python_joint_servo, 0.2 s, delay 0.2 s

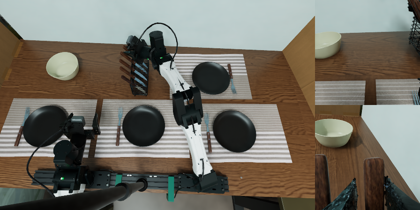R joints 23 151 132 -2 -48 -29, 587 111 177, 32 91 -25, 94 -27 21, 26. L joints 1 3 2 -8 -1 3, 243 258 171, 98 5 -17, 4 -100 -7, 92. Camera 22 -50 861, 38 0 -92, 3 -100 1
right.servo_j([0.395, 2.644, 2.298, -0.037, -0.829, -0.506])
right.gripper.move(0.026)
left.servo_j([0.021, 0.055, 0.031, -0.138, -0.024, 0.054])
left.gripper.move(0.092)

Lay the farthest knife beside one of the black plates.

right.servo_j([0.396, 2.641, 2.284, -0.026, -0.806, -0.483])
